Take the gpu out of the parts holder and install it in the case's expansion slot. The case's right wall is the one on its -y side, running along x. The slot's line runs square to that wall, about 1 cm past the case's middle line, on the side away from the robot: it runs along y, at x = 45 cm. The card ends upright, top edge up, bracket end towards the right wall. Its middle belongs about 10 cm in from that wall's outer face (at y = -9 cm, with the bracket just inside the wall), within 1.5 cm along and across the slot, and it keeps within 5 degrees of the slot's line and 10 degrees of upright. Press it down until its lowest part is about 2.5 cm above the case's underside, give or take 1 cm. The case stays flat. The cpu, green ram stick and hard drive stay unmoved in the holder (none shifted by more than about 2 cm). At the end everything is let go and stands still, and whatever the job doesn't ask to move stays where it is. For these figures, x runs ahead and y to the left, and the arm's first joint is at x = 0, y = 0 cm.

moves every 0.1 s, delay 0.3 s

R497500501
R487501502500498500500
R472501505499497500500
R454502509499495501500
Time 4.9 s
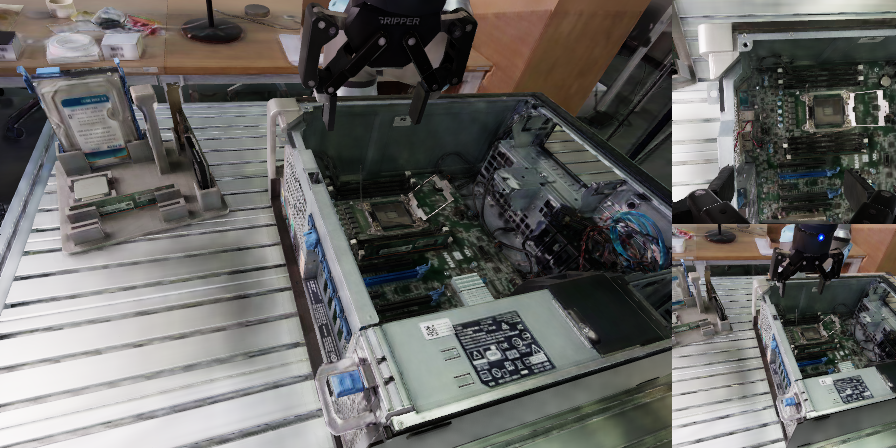C546 R515550334503600507598495520087

R438502515498493501500
R424503522498491502500
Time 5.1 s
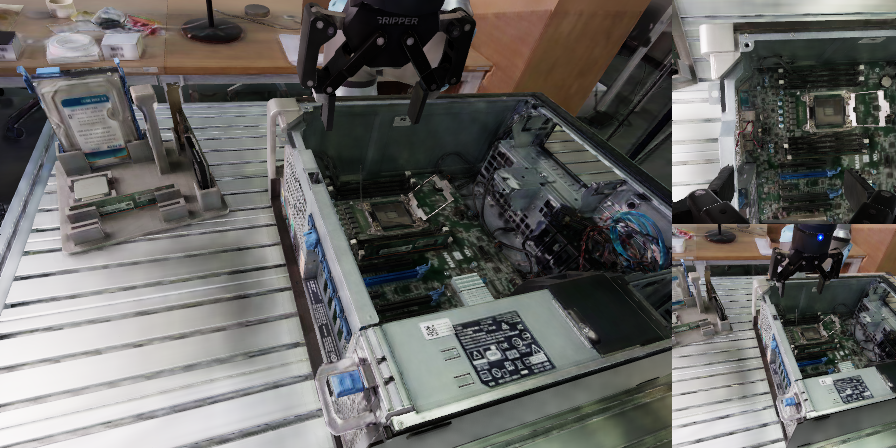C546 R514550334503600508598495520087

R414503530498489502500
R408504538499488503500
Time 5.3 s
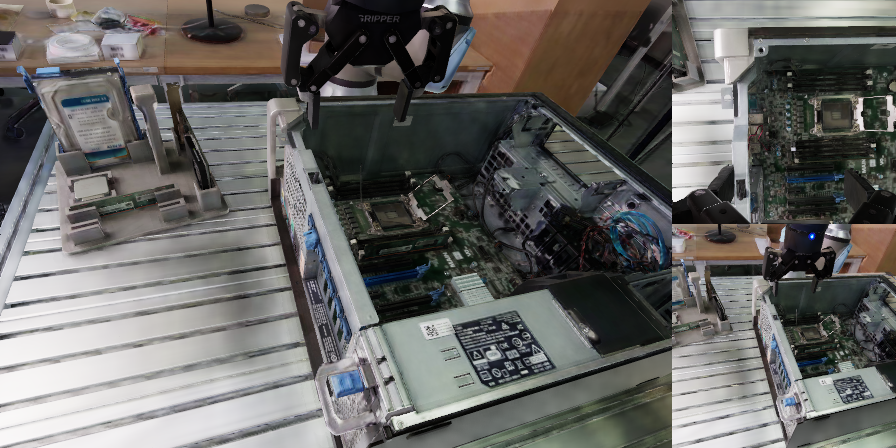C546 R509550335503600507597495522087

R406504545500488503500
R408504551500488503500
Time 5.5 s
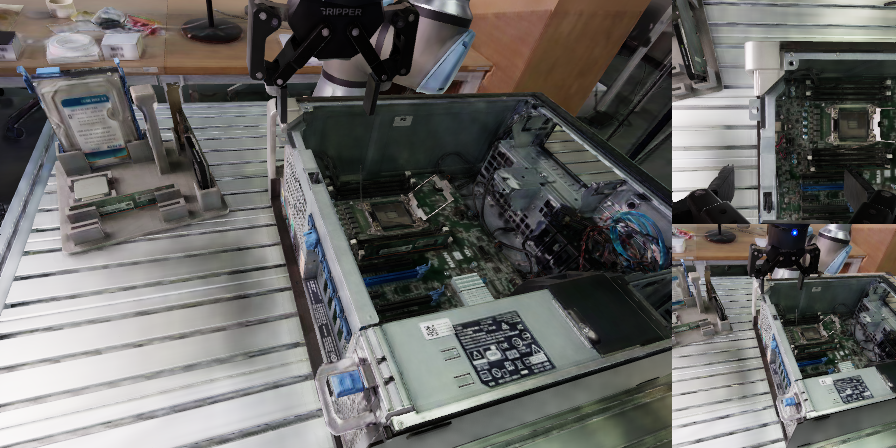C546 R498551338502600506596496527087

R414504554501488503500
R423504555501489502500
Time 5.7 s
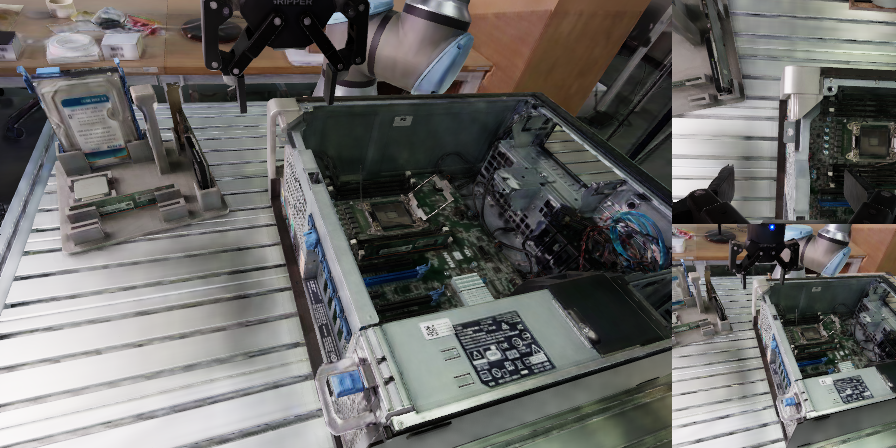C546 R487551343501600506595498532087

R435504552501490502500
R448503546501491502500
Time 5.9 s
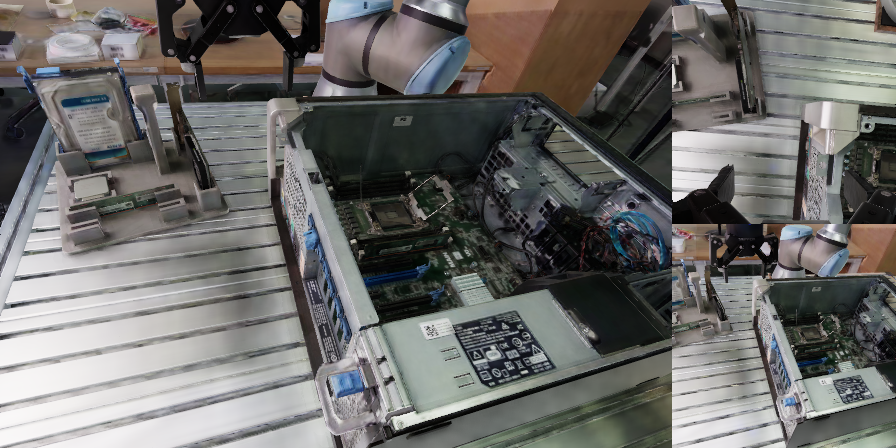C546 R479552348499600506594498535087

R463502535501494501500
R476501523501496501500
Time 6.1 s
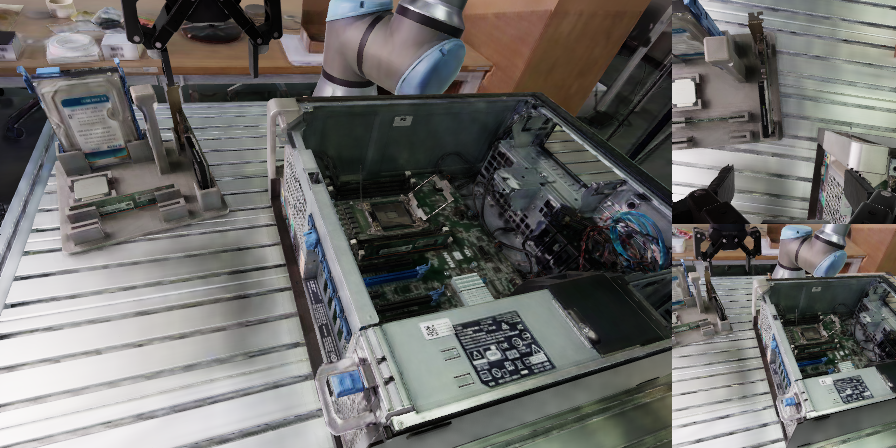C546 R469552354498600507592499540087

R486501514
R493500507
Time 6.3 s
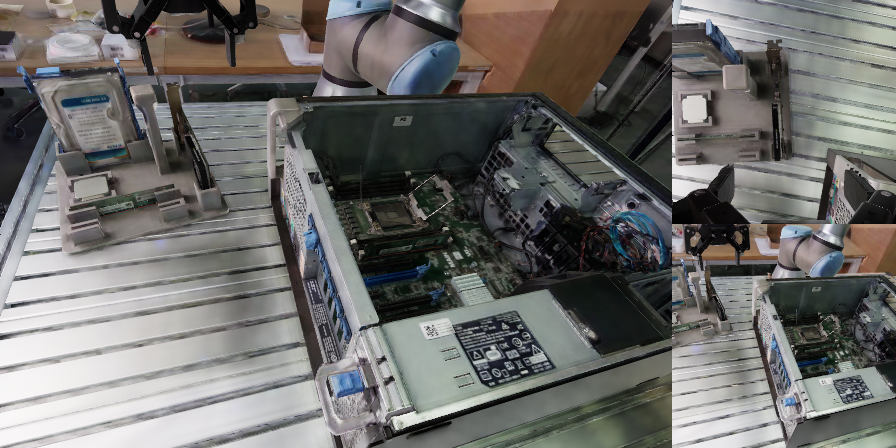C546 R461553361497600507590500544087

R497500504
R498500502
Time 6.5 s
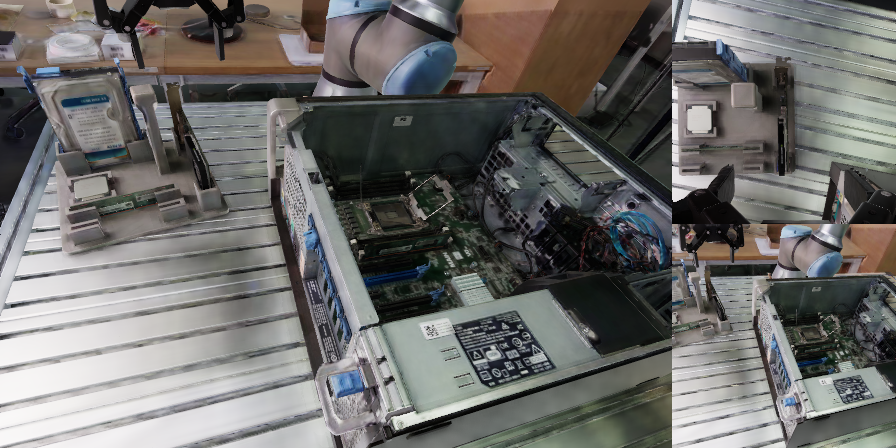C546 R459553364497600507589499545087

hold
hold
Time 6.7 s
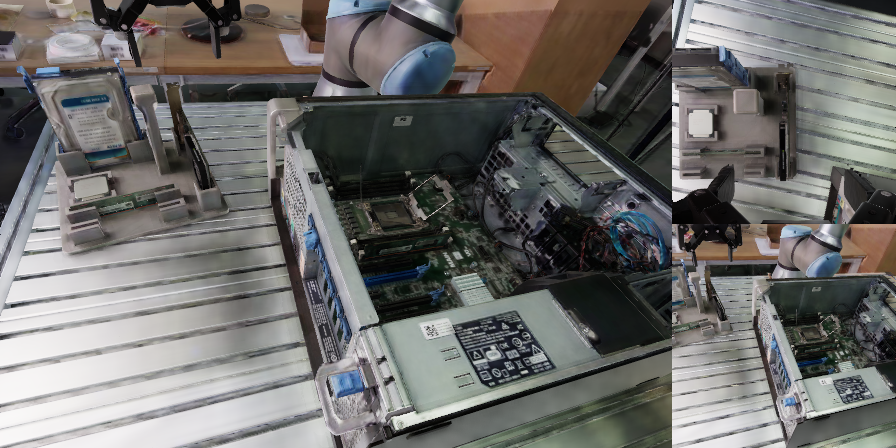C546 R458553364497600508589499546087

hold
hold
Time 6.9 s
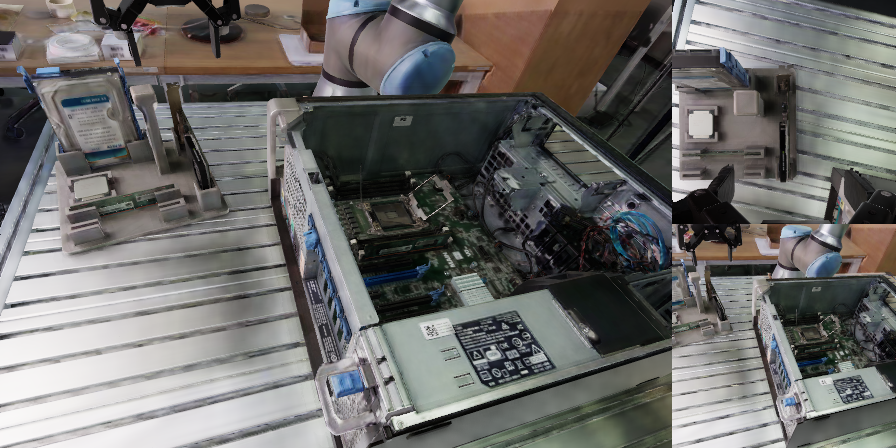C546 R458553365497600508589500546087

hold
R499508499
R494530499
R491558500500499500500
R490586503500498500500
R493602507
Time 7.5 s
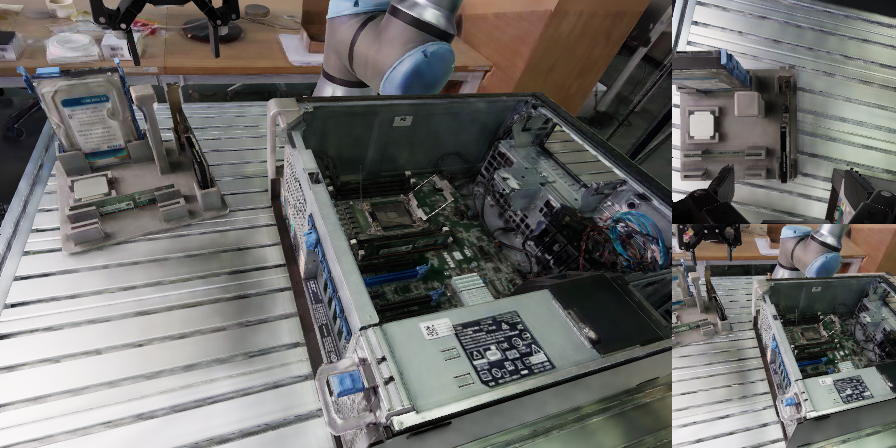C546 R457553365496600507589500546087

R499602511501497500500
R503584512
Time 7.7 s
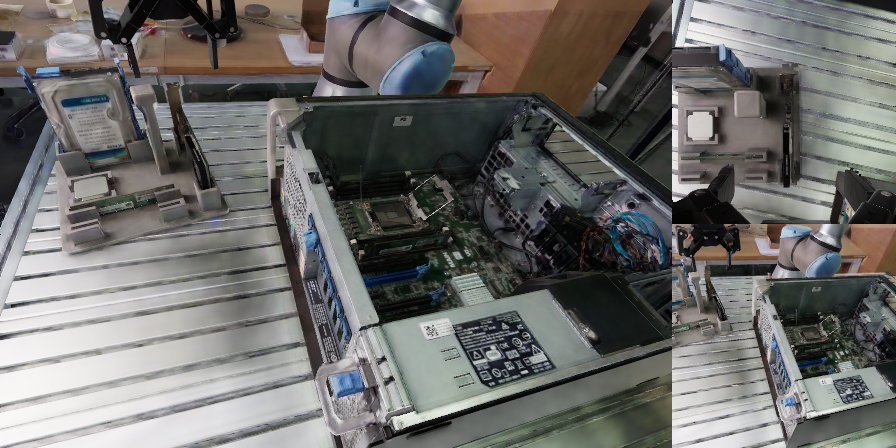C546 R456561365496600507589500546087

R505558510
R504535507
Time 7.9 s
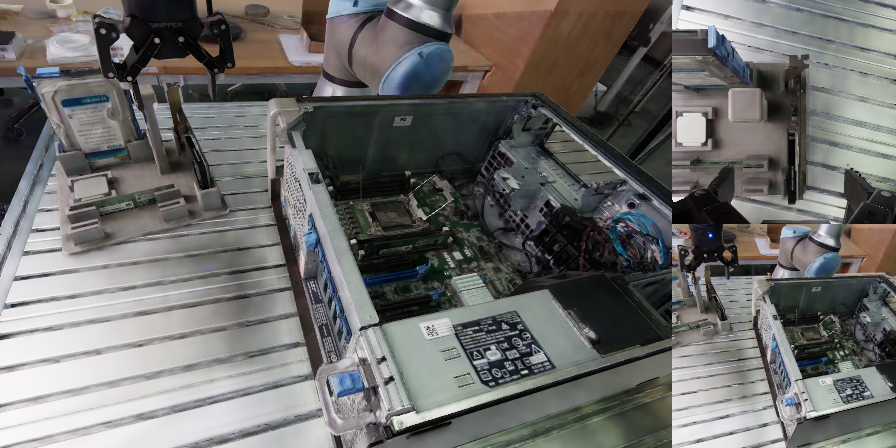C546 R455574365496600507588500547087

R503518504
R502509502
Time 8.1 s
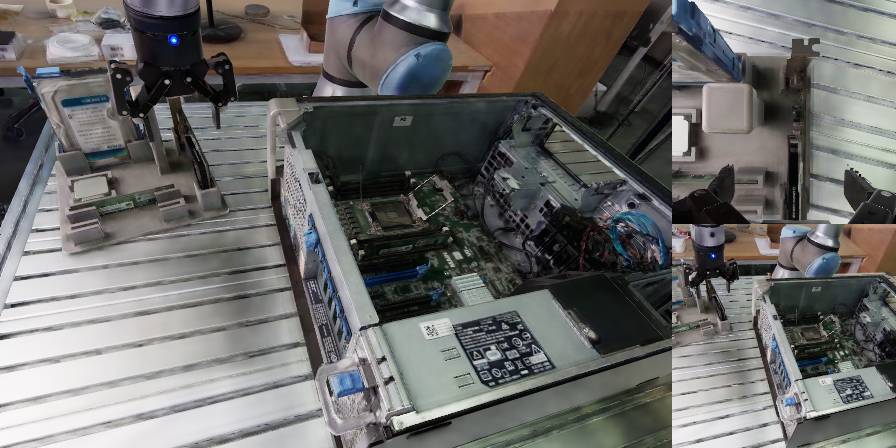C546 R455582367496600508588500548087

R501504501
R501502500
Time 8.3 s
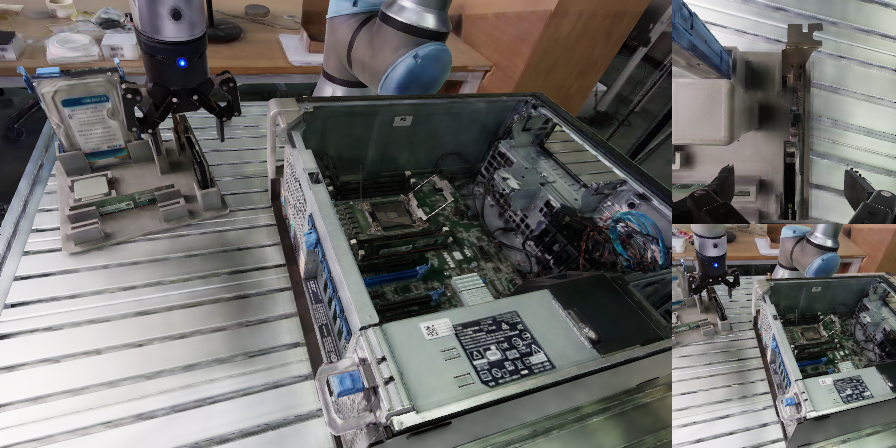C546 R456587368496600508588500548087

hold
hold
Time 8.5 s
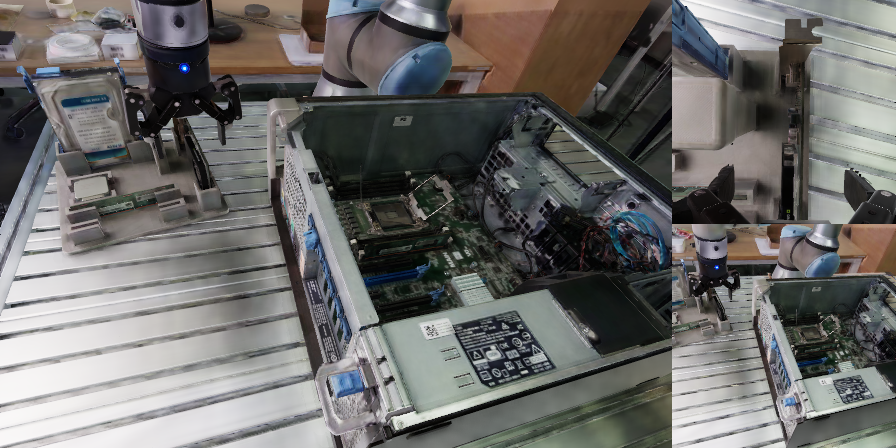C546 R456588368496600508588500548087

hold
hold
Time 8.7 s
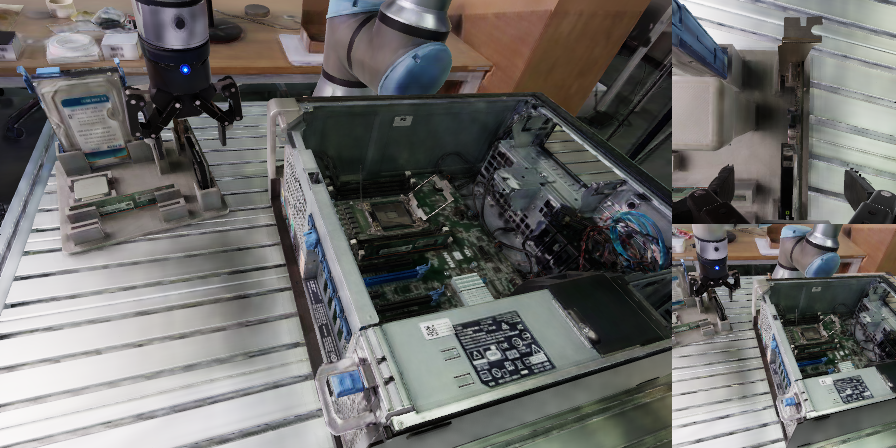C546 R456588368496600508588500548087

hold
R500500500500500500460
R500500500500500500460
R499500500500500500460
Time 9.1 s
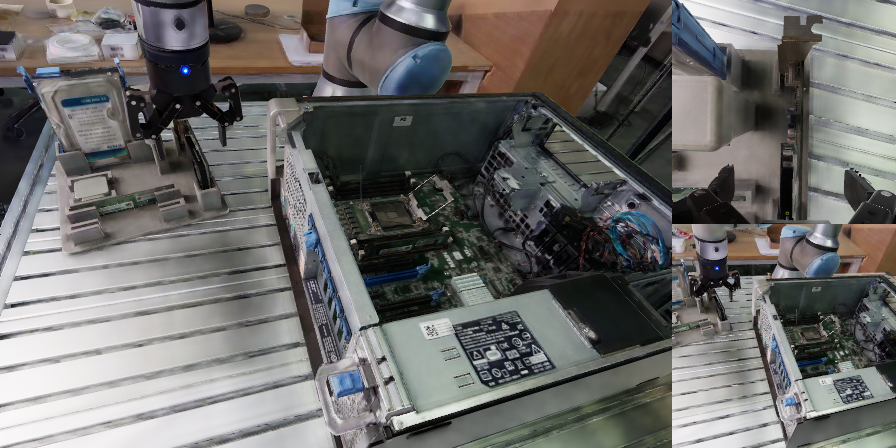C546 R456589368496600508588500548087

hold
R499500500500500500460
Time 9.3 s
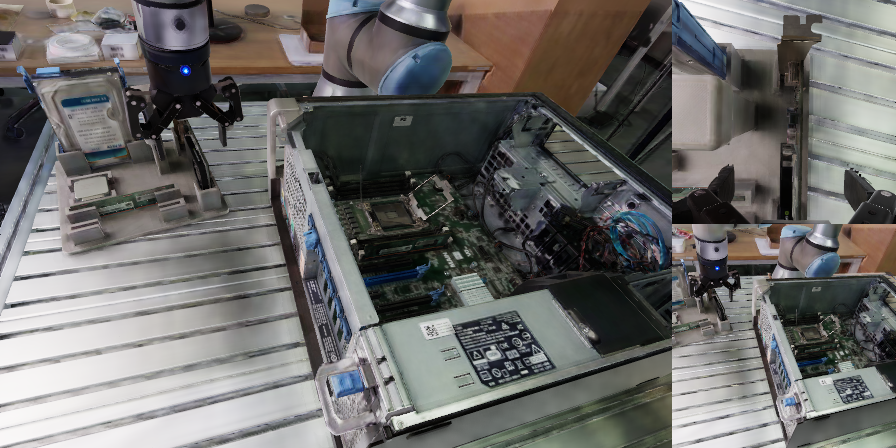C546 R456589368496600508588500548087

R500500500500500500460
R500500500500500500460
